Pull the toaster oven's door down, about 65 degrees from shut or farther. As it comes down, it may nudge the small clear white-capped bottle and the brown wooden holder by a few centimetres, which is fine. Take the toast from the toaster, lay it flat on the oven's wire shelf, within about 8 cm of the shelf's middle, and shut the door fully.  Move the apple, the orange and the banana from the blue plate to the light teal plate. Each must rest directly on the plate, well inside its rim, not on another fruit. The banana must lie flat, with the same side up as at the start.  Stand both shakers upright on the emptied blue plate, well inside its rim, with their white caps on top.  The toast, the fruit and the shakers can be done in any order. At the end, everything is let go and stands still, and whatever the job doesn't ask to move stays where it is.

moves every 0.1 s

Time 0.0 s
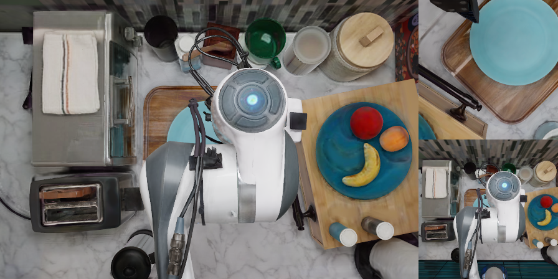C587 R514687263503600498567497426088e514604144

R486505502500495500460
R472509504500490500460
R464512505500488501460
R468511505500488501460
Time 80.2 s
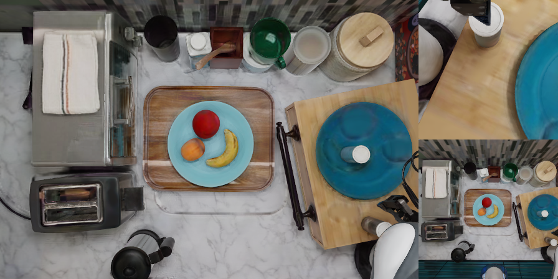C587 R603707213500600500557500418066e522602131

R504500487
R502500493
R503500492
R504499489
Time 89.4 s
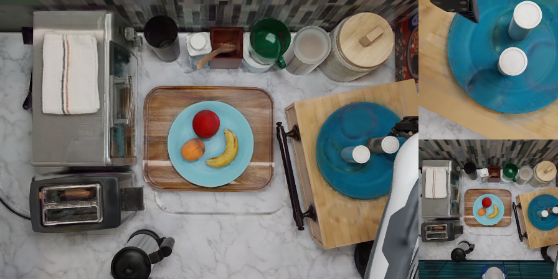C587 R604693251500600500557500418088e534610155

hold
hold
hold
hold
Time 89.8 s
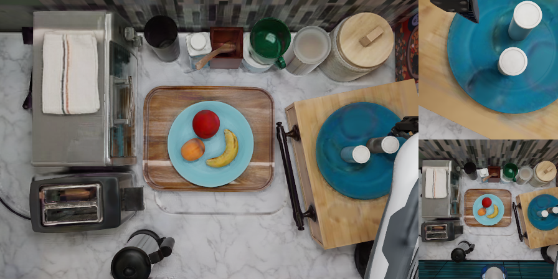C587 R604693251500600500557500418088e534610155

done
